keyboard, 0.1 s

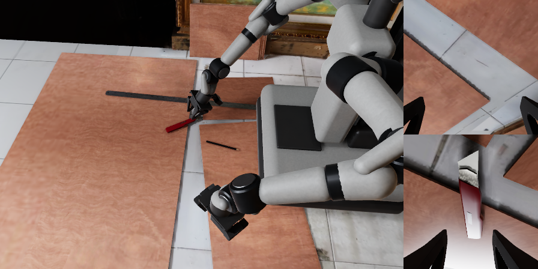R -40 1046 915, -47 87 -11, 43 12 -89, 42. L 46 816 340, -5 100 0, 64 3 -77, 89. Camera 1110, 0 79 61, 100 0 0

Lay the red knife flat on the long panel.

R> a3 f6 s1 x6 L> x1
